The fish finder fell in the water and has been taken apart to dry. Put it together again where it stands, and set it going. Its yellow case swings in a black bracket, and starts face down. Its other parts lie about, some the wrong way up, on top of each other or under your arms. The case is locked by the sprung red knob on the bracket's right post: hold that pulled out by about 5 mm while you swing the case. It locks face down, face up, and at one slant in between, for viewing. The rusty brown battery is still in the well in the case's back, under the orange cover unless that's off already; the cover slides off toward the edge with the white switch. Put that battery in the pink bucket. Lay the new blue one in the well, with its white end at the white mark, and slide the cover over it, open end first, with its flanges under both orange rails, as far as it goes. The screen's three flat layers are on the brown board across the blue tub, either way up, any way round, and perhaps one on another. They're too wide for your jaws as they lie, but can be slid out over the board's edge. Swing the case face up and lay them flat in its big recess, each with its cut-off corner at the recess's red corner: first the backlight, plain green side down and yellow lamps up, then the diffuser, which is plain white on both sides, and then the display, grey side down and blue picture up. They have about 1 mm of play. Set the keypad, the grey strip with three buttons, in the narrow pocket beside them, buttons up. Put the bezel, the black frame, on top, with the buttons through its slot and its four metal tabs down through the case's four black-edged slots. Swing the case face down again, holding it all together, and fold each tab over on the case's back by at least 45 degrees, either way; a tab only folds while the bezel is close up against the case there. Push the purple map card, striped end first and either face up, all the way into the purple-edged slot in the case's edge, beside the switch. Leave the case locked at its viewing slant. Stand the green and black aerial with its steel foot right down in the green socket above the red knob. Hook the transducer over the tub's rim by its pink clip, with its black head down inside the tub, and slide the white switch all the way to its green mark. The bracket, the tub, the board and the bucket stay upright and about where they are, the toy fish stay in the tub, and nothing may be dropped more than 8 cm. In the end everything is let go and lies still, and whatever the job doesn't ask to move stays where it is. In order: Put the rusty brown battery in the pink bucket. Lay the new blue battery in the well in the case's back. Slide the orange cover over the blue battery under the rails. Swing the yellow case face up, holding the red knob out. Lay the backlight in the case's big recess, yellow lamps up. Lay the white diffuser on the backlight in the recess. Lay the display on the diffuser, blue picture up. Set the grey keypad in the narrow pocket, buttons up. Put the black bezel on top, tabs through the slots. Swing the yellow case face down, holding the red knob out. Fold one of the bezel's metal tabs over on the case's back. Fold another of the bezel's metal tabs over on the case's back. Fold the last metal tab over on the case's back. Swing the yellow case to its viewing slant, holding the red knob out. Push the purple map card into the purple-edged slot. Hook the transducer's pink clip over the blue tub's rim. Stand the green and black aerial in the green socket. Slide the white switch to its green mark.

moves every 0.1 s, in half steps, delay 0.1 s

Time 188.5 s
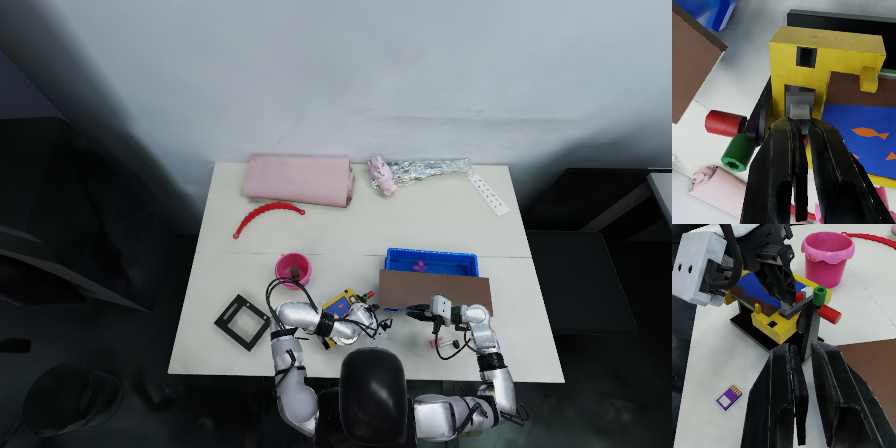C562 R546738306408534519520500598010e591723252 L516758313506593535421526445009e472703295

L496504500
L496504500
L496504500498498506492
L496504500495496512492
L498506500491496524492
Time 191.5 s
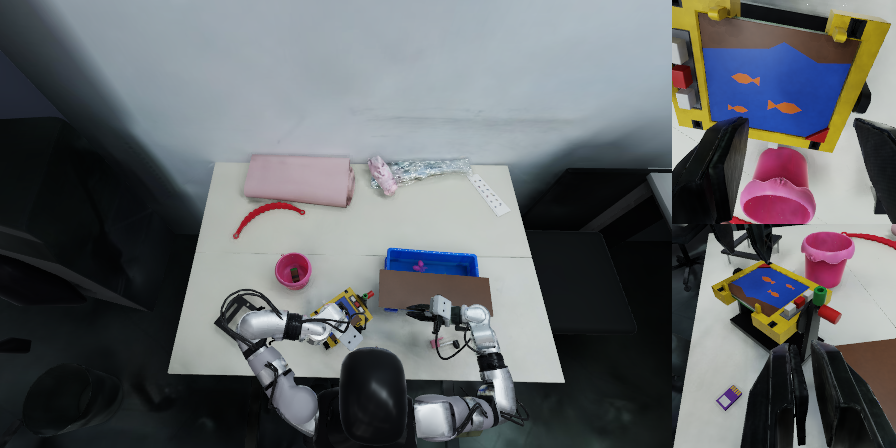C562 R546738306408534519520500598010e591723252 L492752303504599513429512430061e450695284

L432516509496484494500
L429520517496482500500
L427524521496478504500
L427526527498478506500
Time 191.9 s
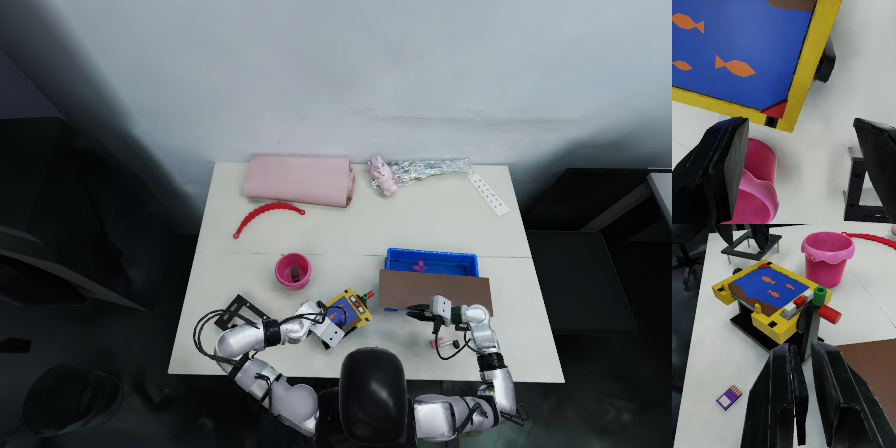C562 R546738306408534519520500598010e591723252 L481755305503599510437510423061e443695277

L423526529498478508500
L423524529500482508500
L421524530500484508500
L419524526500488510500
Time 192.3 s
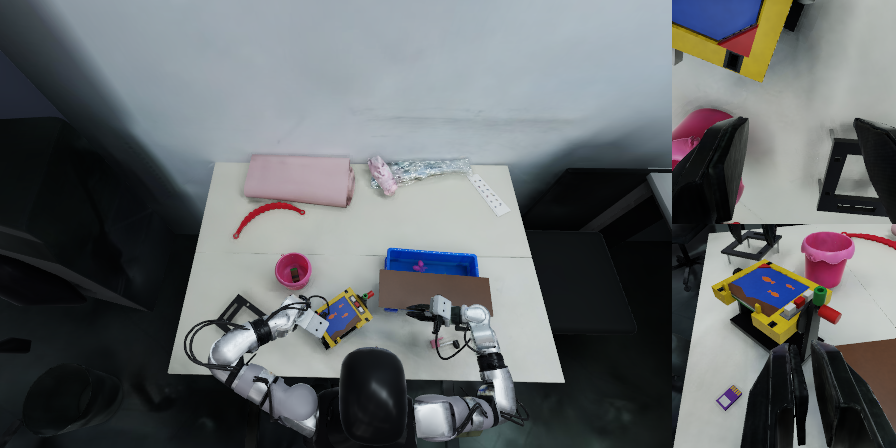C562 R546738306408534519520500598010e591723252 L468759309498600509447507415061e440696274

L417524526503492512500
L417522524503494514500
L415522522505500516500
L415522522505504516500
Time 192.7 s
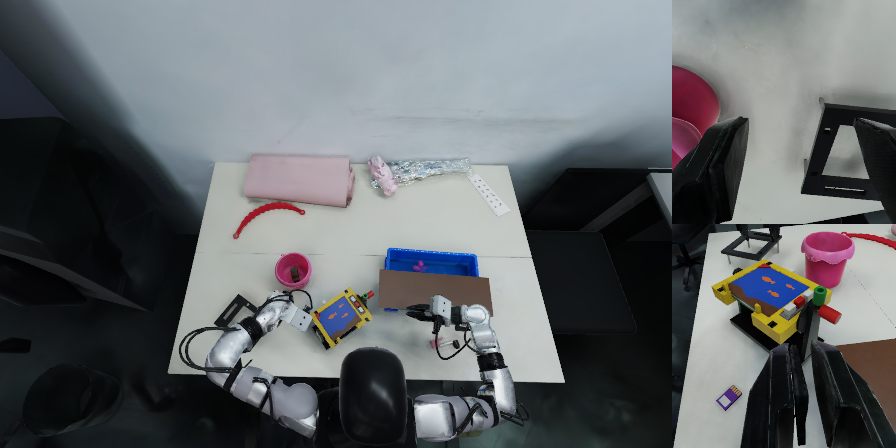C562 R546738306408534519520500598010e591723252 L455763313491599510450504414061e439696272

L419520518505506516500
L441514513503504512500e496514494
L450510510502506510500e496514494
L459504516504506508500
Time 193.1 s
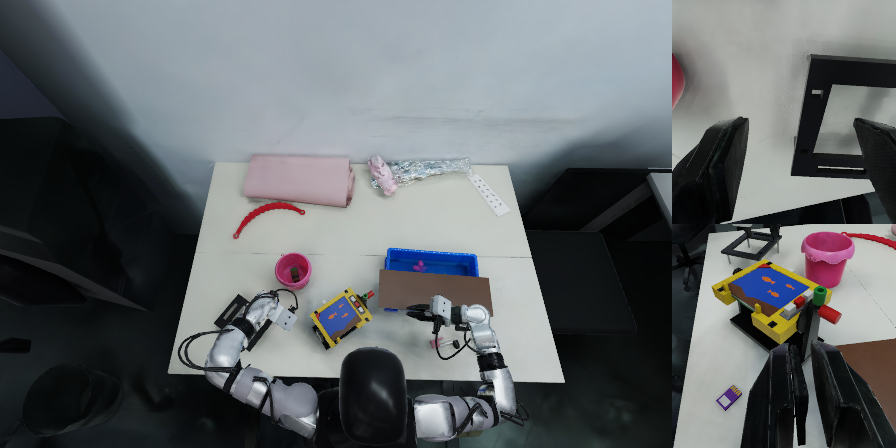C562 R546738306408534519520500598010e591723252 L444767314485598511447501415061e438698271

L461500520506506508500
L467504513504504506500
L470506507502502506500
L474506503500502506500
